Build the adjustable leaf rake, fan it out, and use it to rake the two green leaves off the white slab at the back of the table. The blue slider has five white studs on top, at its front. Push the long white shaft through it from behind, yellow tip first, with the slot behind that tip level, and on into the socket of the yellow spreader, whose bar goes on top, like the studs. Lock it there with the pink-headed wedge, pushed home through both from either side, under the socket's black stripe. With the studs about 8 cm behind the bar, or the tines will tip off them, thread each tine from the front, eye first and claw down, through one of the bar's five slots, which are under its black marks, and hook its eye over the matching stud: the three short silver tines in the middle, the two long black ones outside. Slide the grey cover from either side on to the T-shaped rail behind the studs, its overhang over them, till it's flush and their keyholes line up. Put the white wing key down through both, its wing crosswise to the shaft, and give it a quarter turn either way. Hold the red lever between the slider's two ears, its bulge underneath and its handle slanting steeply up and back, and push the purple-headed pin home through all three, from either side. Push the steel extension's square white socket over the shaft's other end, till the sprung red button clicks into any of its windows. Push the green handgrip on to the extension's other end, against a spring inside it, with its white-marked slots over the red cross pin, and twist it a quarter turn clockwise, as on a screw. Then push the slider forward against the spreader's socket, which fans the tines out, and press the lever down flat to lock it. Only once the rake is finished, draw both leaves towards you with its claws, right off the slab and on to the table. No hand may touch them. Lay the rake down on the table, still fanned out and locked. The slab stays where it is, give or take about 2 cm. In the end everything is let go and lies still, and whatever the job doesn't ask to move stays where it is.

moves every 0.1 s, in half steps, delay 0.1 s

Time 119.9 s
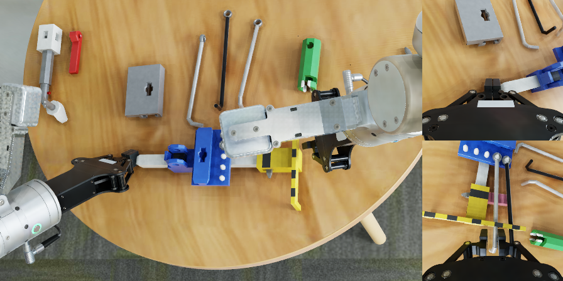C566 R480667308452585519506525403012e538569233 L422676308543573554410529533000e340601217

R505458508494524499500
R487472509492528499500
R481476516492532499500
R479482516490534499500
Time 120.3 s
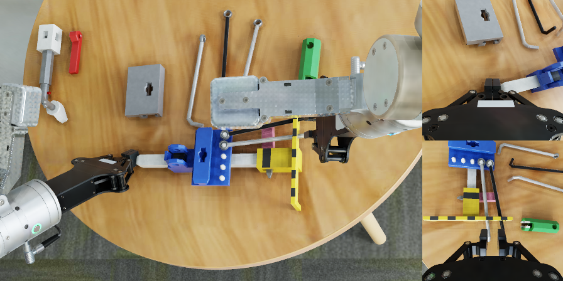C566 R480662309458588523486518403012e541566232 L422676308543573554410529533000e340601217

R475484515490534499500
R475486515492534501507
R473488513492534501507
R475494511492536501505
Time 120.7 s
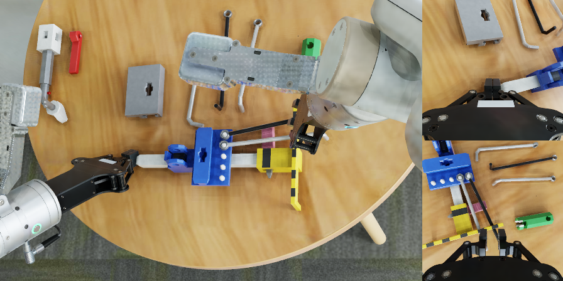C566 R477660312465590526461511409017e539566234 L422676308543573554410529533000e340601217

R475496511492536501500
R477500510492534501500
R475500513494534501500
R477502514494536501500e478540502
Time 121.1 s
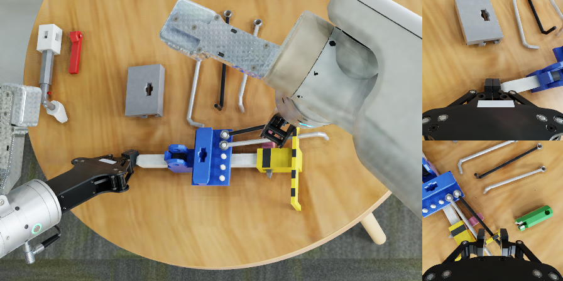C566 R473660314472591530439507421017e535570235 L422676308543573554410529533000e340601217

R477502512494536503500e476542502
R475502511494536505500
R477502510494536503500
R475502511494536503500
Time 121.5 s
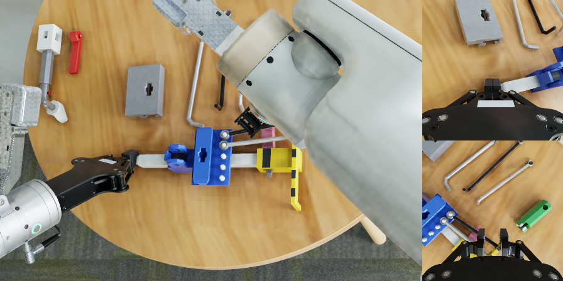C566 R469660317480593532420504440017e530578235 L422676308543573554410529533000e340601217

R475504511496536502500
R477506510496538502500
R477510508496538504500e462520506
R477512510496536504500e463510510
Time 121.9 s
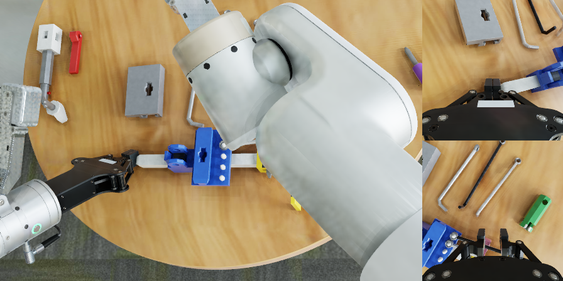C566 R464661319487593534407500464017e522585236 L422676308543573554410529533000e340601217

R483512516500536500500
R481512512500534502500
R480514506498528502500
R487512507498524502500
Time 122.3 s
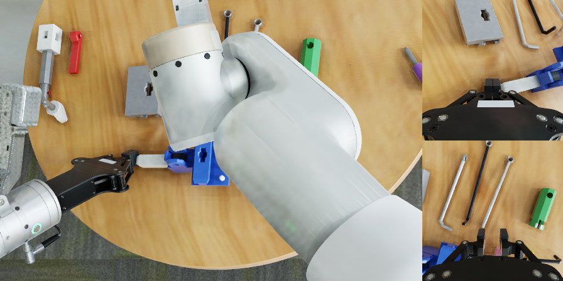C566 R461664321495593536401500486017e515588237 L422676308543573554410529533000e340601217

R492506505500514502500
R494506503500512502500
R494508505500516500500
R488508505500520502500
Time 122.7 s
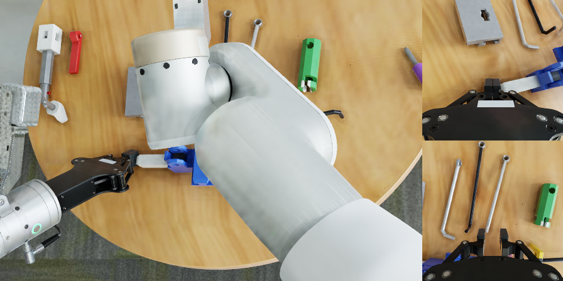C566 R459665322498593536400499497017e511590237 L422676308543573554410529533000e340601217

R490508505500520502500
R496506502500512500500
hold
hold
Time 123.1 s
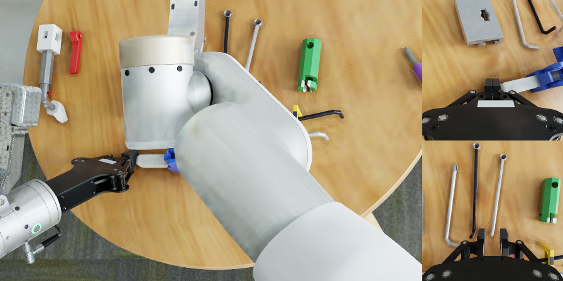C566 R458666323501593536400499506017e507591237 L422676308543573554410529533000e340601217

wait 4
R501512506
R501522508
R501524508
R501516506
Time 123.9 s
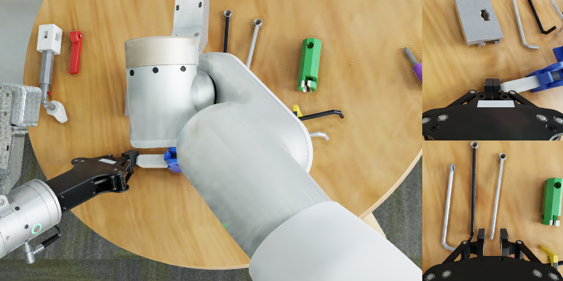C566 R458670324501593536400499506017e505591237 L422676308543573554410529533000e340601217

R501512506
R501512506
R501512508
R499510506
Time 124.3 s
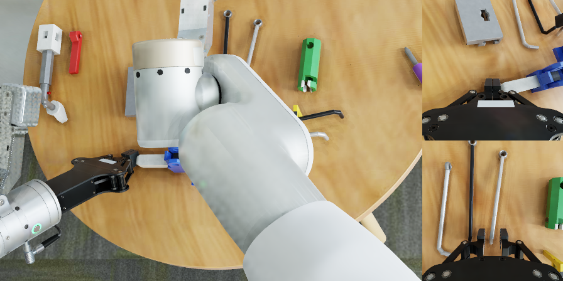C566 R458673325501593536400499506017e503591237 L422676308543573554410529533000e340601217

R499508506
R499506506
R500502504502500500482
R500498502502500500482
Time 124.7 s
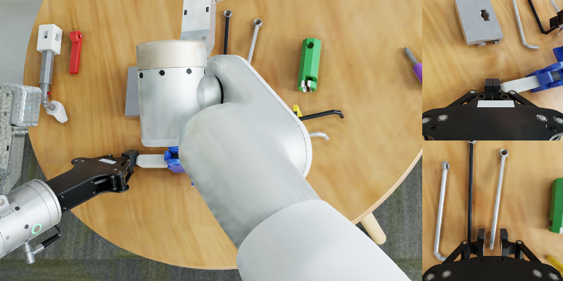C566 R458674325501593536400499507010e501591238 L422676308543573554410529533000e340601217

R500500500500498500491
hold
R504500502
R504498502
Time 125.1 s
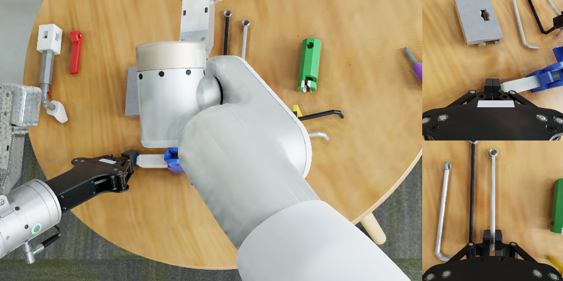C566 R458674325501593536400498506004e501591238 L422676308543573554410529533000e340601217

hold
hold
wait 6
R502466498
R505432493
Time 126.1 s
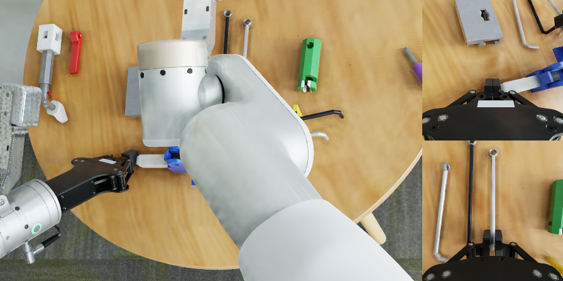C566 R459673325502593536400499506004e505591237 L422676308543573554410529533000e340601217

R529424473
R553434448
R563458442500496502496
R551468449500492502496
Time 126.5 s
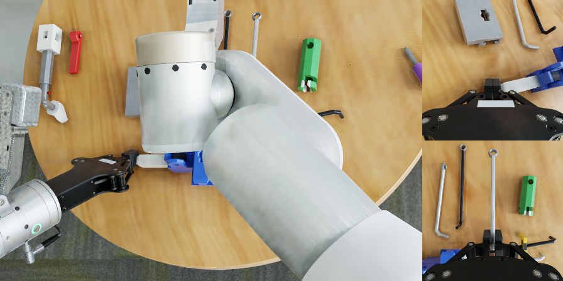C566 R467659317501593537400499505004e519591234 L422676308543573554410529533000e340601217

R540480462498492500496
R539490470498482500496
R543494470498472500496e564474480
R552502473496468500496e566466479
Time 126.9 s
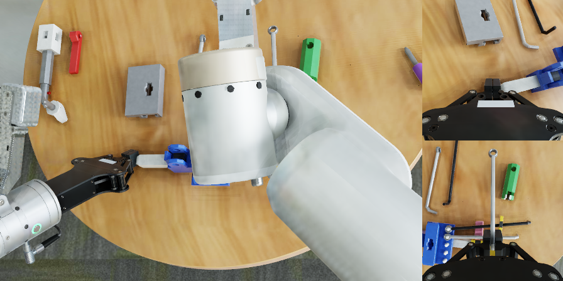C566 R475656310495594535400498491004e532590228 L422676308543573554410529533000e340601217

R550502479498464498496
R548504479498464498496
R546506477498464500496
R548504477498464502496e549448485
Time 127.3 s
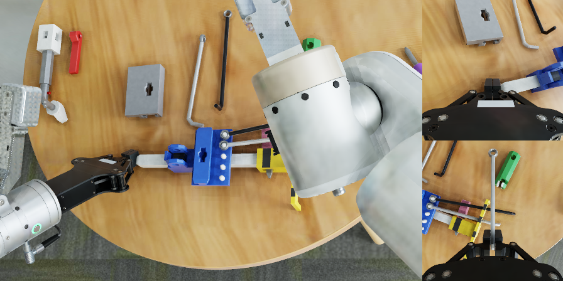C566 R483657305486594531407498464004e543583224 L422676308543573554410529533000e340601217

R548504477498464502496e547436487
R553502483502462498496
R548504481502462500496
R546504477502464502496
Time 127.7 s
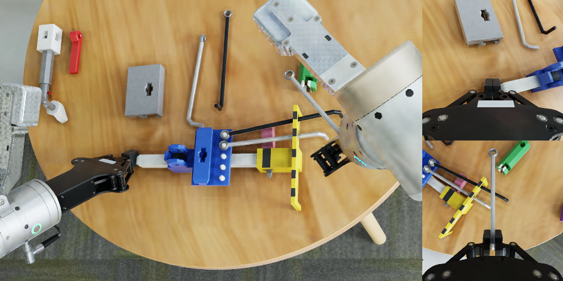C566 R492658301476594526420496440004e550573221 L422676308543573554410529533000e340601217

R550504479502464502496
R548504479502464502496
R548504481502464504496
R543508486504464504496
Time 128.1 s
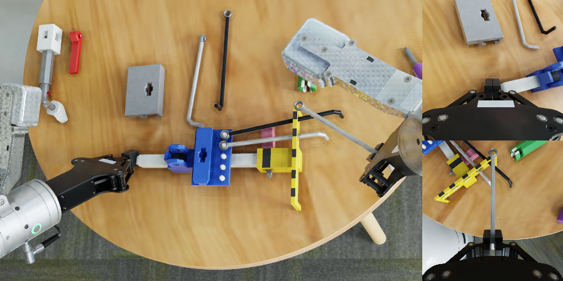C566 R500659296467592519440495420004e555567218 L422676308543573554410529533000e340601217

R541512490504466504496
R528520497505464506496
R523526508507464505496
R510530515507468505496
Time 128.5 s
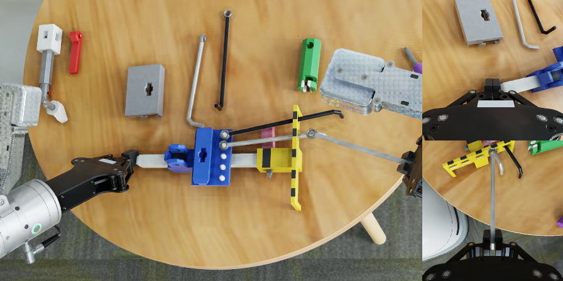C566 R506662295459590514464498407004e554566219 L422676308543573554410529533000e340601217

R502532516504472504496
R497530514504478504496
R497524510502482504496
R499520508502486504496
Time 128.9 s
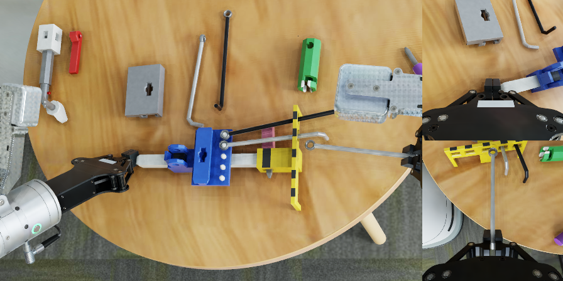C566 R506667298454588509481500402004e550569224 L422676308543573554410529533000e340601217

R497516508502488502496
R497516506502490502496
R495516509502490502496
R497516506502490502496
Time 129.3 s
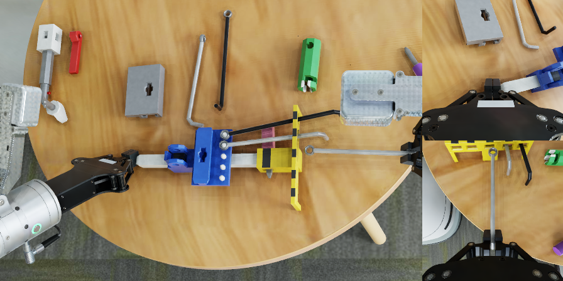C566 R506669300452588507489502401004e546572226 L422676308543573554410529533000e340601217

R496512504500492502496
R498508502
R496504502
R496502500
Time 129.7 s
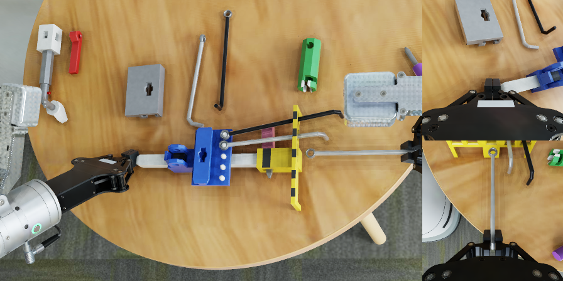C566 R506671301452587506492502400004e544573228 L422676308543573554410529533000e340601217

R496500498
R496500498
R496500498
hold
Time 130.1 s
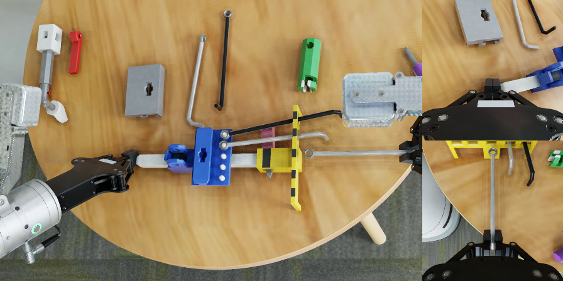C566 R505671301451587506492502400004e543573228 L422676308543573554410529533000e340601217

hold
R496502500
R492502501498500502496
R488502501
R482502502
R486502501
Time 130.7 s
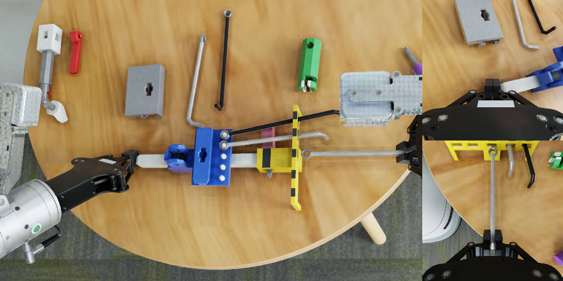C566 R504671301451587505492501400004e543574229 L422676308543573554410529533000e340601217

R484502500
R482502502
R482500500
R482500502
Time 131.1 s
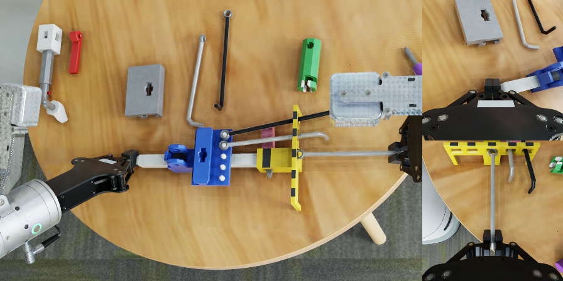C566 R502671301451587505492501400004e542574229 L422676308543573554410529533000e340601217

R480500502
R482500502
R482502502498500502496
R480502504
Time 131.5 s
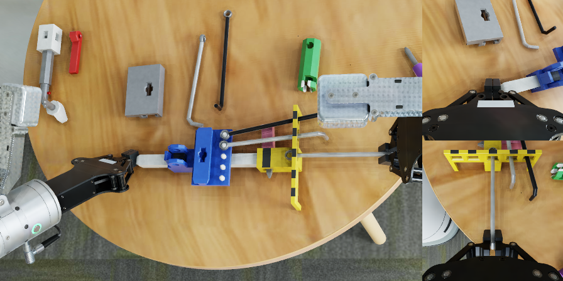C566 R499671301451587505492501400004e542574229 L422676308543573554410529533000e340601217

R482504502500500504496
R484504502
R484504500500500504496
R484504502
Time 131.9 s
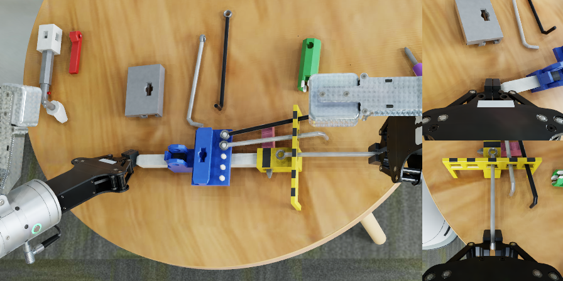C566 R496672301449586505492500400004e540575230 L422676308543573554410529533000e340601217

R482504502500500504496
R482504502501500506496
R484504502
R484504502
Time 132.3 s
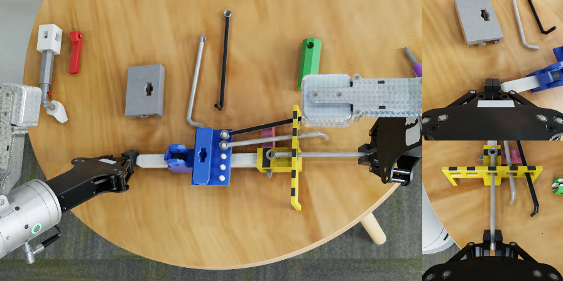C566 R494672301447584505492500400004e539576230 L422676308543573554410529533000e340601217

R482504502500500504496
R482504500
R484504500500500504496
R482502500
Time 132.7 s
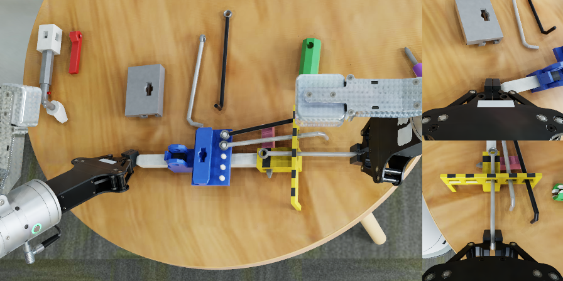C566 R491673302445583505491501400004e539577231 L422676308543573554410529533000e340601217

R482502500500498504496
R482502500
R482502500500500504496
R482502500
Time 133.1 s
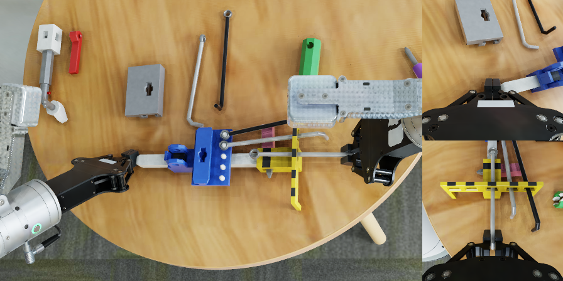C566 R489673302443582505492501400004e538577231 L422676308543573554410529533000e340601217

R482502500500500504496
R480502500
R482502502500500504496
R482502502
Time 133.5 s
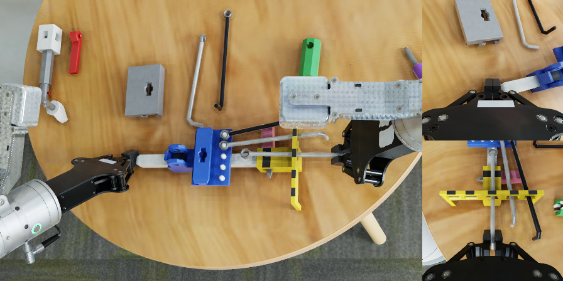C566 R486673302442581505492501400004e537578231 L422676308543573554410529533000e340601217

R482502500500500504496
R482502500
R482502500
R482500500
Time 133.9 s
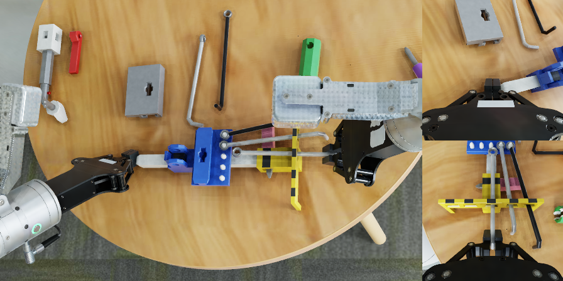C566 R483673303440580506492501400004e536579231 L422676308543573554410529533000e340601217

R482502500
R480500500
R480500498
R480500498
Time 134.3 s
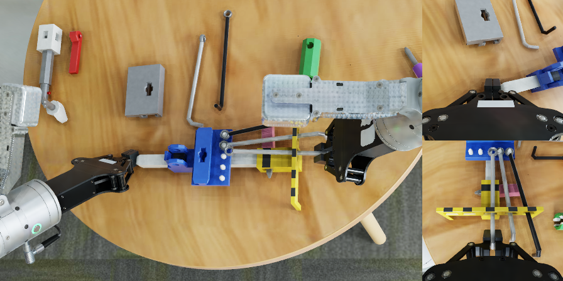C566 R481672303440580506491501400004e536579232 L422676308543573554410529533000e340601217

R486502497
R492502499
R494502499
R494502499
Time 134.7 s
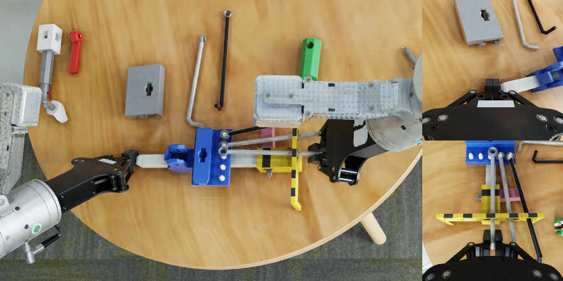C566 R480672303440580506491501400004e535579232 L422676308543573554410529533000e340601217

R494502497
R496502496
R496502498
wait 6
R498502498498498498496
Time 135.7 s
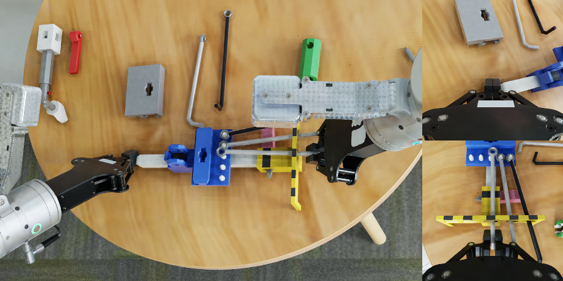C566 R479672303440580506492501400004e535578232 L422676308543573554410529533000e340601217

R498502498497498494496
R500500498499500488496
R500498498500500484496
R502498496498498484496
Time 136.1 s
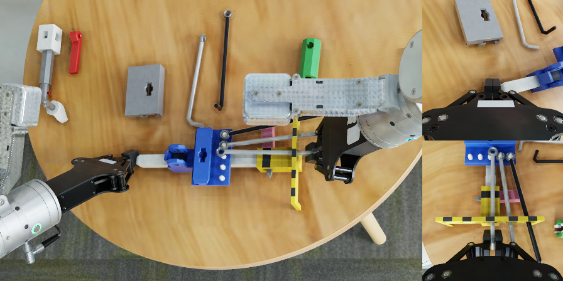C566 R479672303446584505491501400004e535577233 L422676308543573554410529533000e340601217

R502496496498498482496
R502498498499498488496
hold
hold
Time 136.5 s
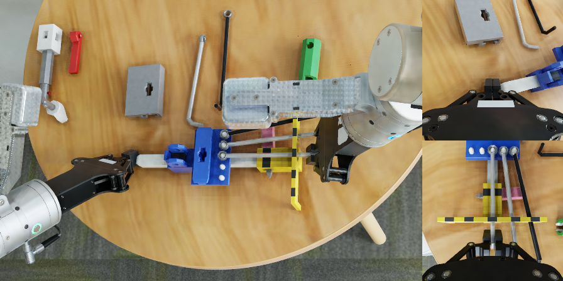C566 R479672302452588504492500400005e534574234 L422676308543573554410529533000e339601217

hold
R500498500500500500514 L491474489
R500498500500500500507 L484448478
R500498500500500500505 L503446506499496506500
L528456535497494512500
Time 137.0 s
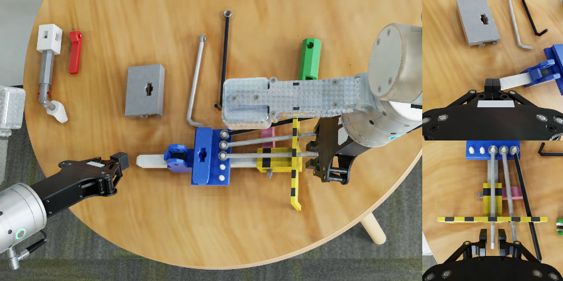C566 R480672302453588504493500400012e534574234 L420670306540575553409527531000e339600218

L536462539501496508500
R504490502 L535478545501494510519
R508484501 L537494551497492514519
R510482501 L547490550497494512516
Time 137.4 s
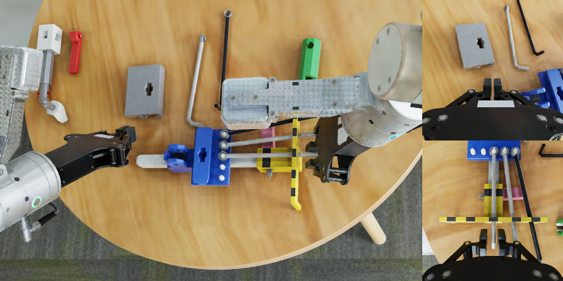C566 R480670302453588503493500400012e535573234 L428665315531578554406519527015e347601225

R514470501 L539498552497494514500
R518460500 L539506552497494514500
R518458502 L539504548497494514500
R510474503 L521502530499496508500
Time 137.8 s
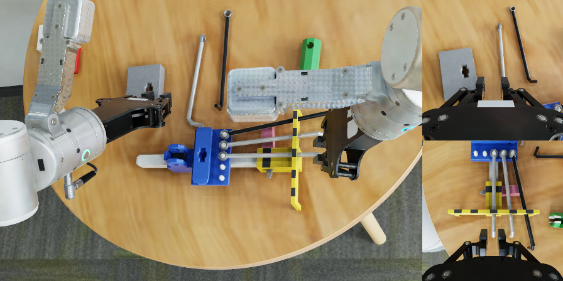C566 R483664302453588503493500400012e538570233 L435665325521582553403510522018e361602234

R504488502 L517506524499496506500
L512516523497496508500
L520512520499498506500
L512510519499498506500
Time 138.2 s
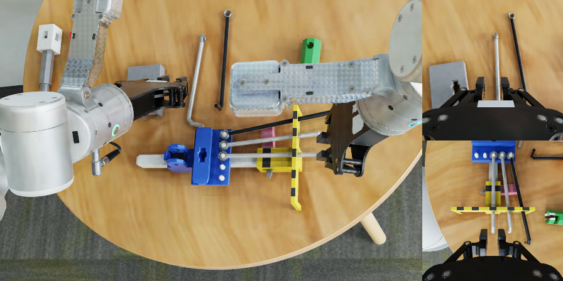C566 R484663302453588504493500400012e540569232 L439667329516583553402506520018e370601238

L510510515
L509506513500498504500
L507508511
L509506511500498504500
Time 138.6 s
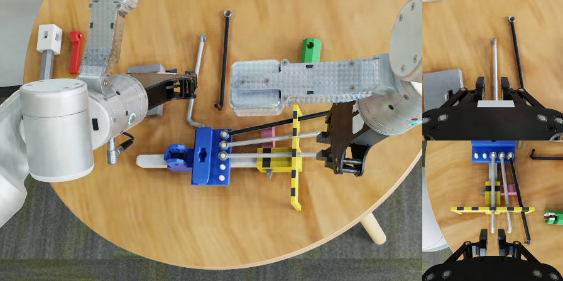C566 R484663302453588504493500400012e540569232 L441669331514584553402504519018e375600240

L507506511
L507504509
L503502506
hold
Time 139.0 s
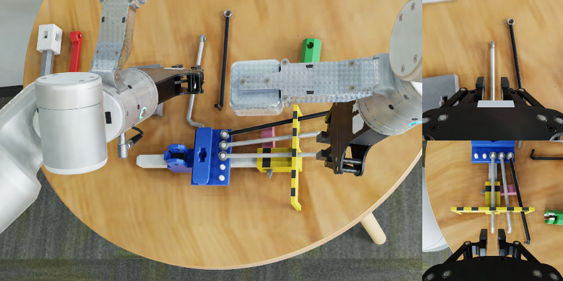C566 R484663302453588504493500400012e540569232 L442670333512584552402503518018e378599241

hold
hold
L503510508498500500500
L503520512
L501522512
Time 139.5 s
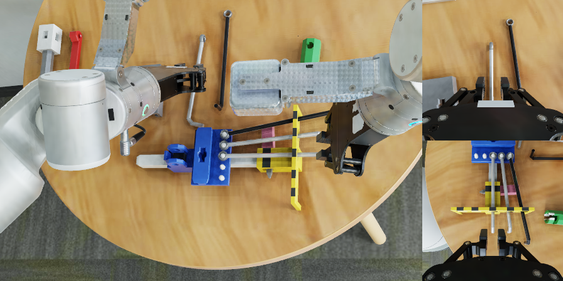C566 R484663302453588504493500400012e540569232 L442672334512585552402503519018e380599242

L499514506
L499510506500498502496
L501510508
L503514508
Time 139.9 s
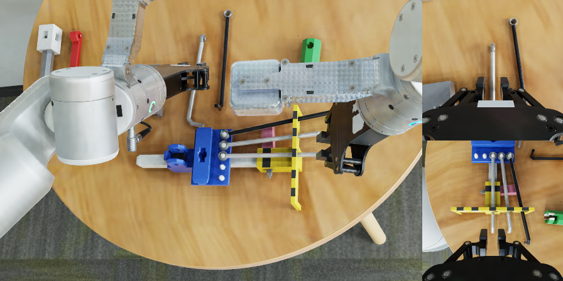C566 R484663302453588504493500400012e540569232 L442674336511585552402502518016e383598242

L499510506
L498506502500500500492
L500506502500500500492
L500508502
